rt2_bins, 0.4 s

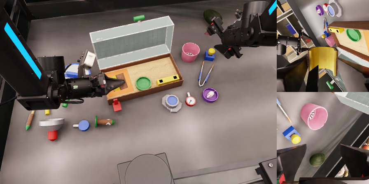R 476 -345 153, 67 14 -73, 56 54 62, 63. L 355 27 188, 16 -90 -40, 44 43 -79, 50. Camera 32 38 713, 47 -11 -88, -24 -97 0

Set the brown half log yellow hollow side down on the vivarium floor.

0 108 164 136 162 139 139 61 134 103 121 110 101 111 233
